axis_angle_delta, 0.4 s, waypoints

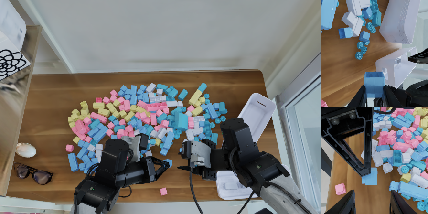R 197 -27 157, 14 82 -56, 99 -14 4, 36. L 193 29 131, 23 -79 -56, -9 -60 80, 18. Camera 58 39 865, 40 -2 -92, -7 -100 -1

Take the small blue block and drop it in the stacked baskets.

right position: -0.6 0.2 -1.6; rotation: -0.25 0.97 -0.04 3.6; gripper: 3.6
left position: -0.3 -0.2 0.3; rotation: -0.75 0.61 0.24 2.2; gripper: 0.5
